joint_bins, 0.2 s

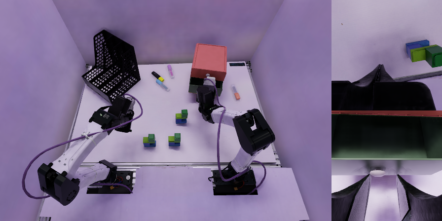R joints 25 97 48 24 36 13, 436 -199 102, 91 -21 -34, -21 -98 4, 41. L joints -28 61 56 -56 -7 -14, 206 211 149, 47 -10 -87, -20 -98 0, 0. Camera -185 8 952, 52 2 -86, 0 -100 -2

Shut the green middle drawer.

125 135 136 127 125 128 122 128 128 128 128 128 128 0
